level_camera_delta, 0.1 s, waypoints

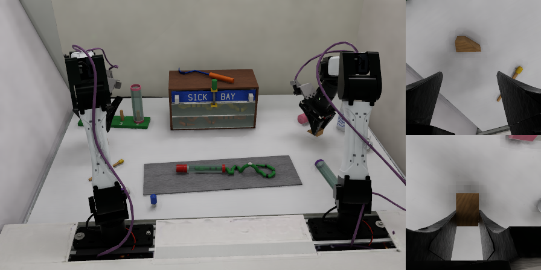R 393 771 1209, -22 95 22, 78 4 62, 31. L -349 732 1176, 15 95 29, 90 -1 -44, 84. Camera 822, 0 55 84, 100 0 0

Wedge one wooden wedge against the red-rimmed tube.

R416440454502516498469 L499500500501501500501
